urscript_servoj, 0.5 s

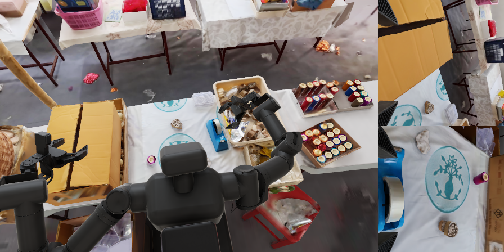R joints 135 -125 -135 -74 -23 -5 87, 464 -240 143, -14 72 -68, 98 19 0, 108. L joints 63 49 118 -137 82 75 -41, 270 439 424, 75 -29 -59, -38 -93 -2, 108. Camera -193 -15 1288, 49 -3 -87, -10 -99 -2
servoj([2.3552, -2.1763, -2.3590, -1.2964, -0.4036, -0.0893, 1.5207]) # right
rq_move(0) # right
servoj([1.1003, 0.8495, 2.0652, -2.3843, 1.4331, 1.3131, -0.7240]) # left
rq_move(0) # left

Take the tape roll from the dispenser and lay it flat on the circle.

servoj([2.3958, -2.2728, -2.3225, -1.1825, -0.3405, -0.1879, 1.4601]) # right
rq_move(1) # right
